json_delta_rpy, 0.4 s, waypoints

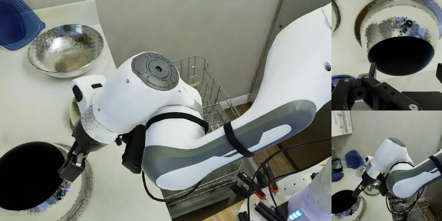R 576 -293 191, 50 -31 -81, 53 85 0, 88. Camera 521 89 759, -27 -56 -79, -90 43 0

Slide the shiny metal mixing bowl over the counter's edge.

{"arm": {"position": {"x": 25.6, "y": -2.5, "z": 5.5}, "rotation": {"roll": -1.1, "pitch": -1.6, "yaw": 1.0}}}
